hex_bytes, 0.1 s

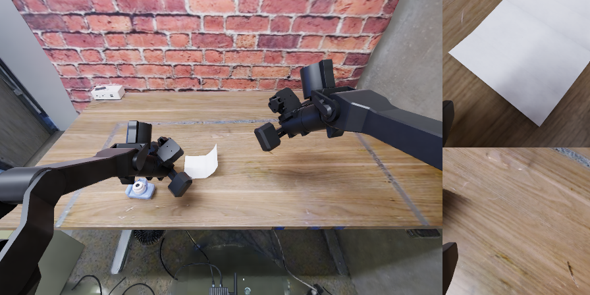R 139 365 420, -38 71 60, 82 -5 58, 86. L -139 493 376, 41 76 50, 68 11 -73, 86. Camera 547, -1 72 69, 100 1 0

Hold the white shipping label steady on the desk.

7E876C9708A47F275300B800800800800800800000
